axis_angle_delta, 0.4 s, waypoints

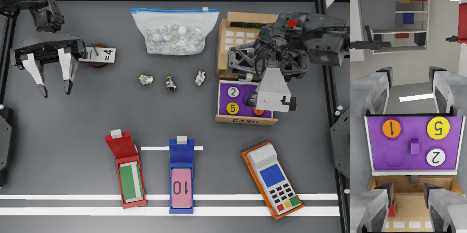R 140 -190 107, 2 0 -100, 7 100 0, 32. L 104 244 131, -97 -19 -16, 19 -98 -1, 39. Camera -158 -16 826, 28 1 -96, 0 -100 -1

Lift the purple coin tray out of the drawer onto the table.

right position: -1.8 1.0 -1.3; rotation: -0.74 0.67 0.08 0.5; gripper: 3.4
left gripper: 4.0
